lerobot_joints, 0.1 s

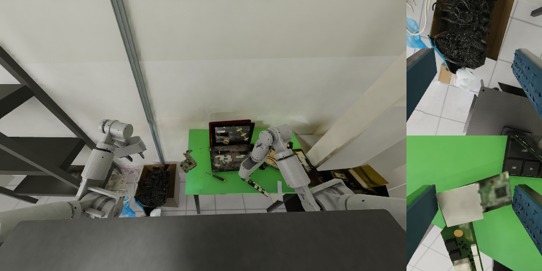R joints -65 87 72 -92 10 114 -17, 392 -240 59, 1 -1 -100, 60 -80 1, 56. L joints -116 -97 105 -88 4 106 -31, 507 386 87, 17 4 -98, 27 -96 1, 58. Torso joints 266. Base. Camera 60 0 772, 66 -1 -75, -3 -100 -1
{"right_j1.pos": -65.3, "right_j2.pos": 87.3, "right_j3.pos": 71.6, "right_j4.pos": -92.0, "right_j5.pos": 10.2, "right_j6.pos": 114.4, "right_j7.pos": -16.7, "right_grip.pos": 59, "left_j1.pos": -116.4, "left_j2.pos": -96.5, "left_j3.pos": 105.1, "left_j4.pos": -87.8, "left_j5.pos": 4.1, "left_j6.pos": 106.3, "left_j7.pos": -30.7, "left_grip.pos": 61, "t1.pos": 265.6, "forward.pos": 0.0, "left.pos": 0.0, "turn_left.pos": 0.0}

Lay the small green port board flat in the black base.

{"right_j1.pos": -64.4, "right_j2.pos": 89.5, "right_j3.pos": 76.2, "right_j4.pos": -90.0, "right_j5.pos": 6.2, "right_j6.pos": 114.5, "right_j7.pos": -7.3, "right_grip.pos": 48, "left_j1.pos": -116.4, "left_j2.pos": -96.5, "left_j3.pos": 105.1, "left_j4.pos": -87.8, "left_j5.pos": 4.1, "left_j6.pos": 106.3, "left_j7.pos": -30.7, "left_grip.pos": 62, "t1.pos": 265.6, "forward.pos": 0.0, "left.pos": 0.0, "turn_left.pos": 0.0}
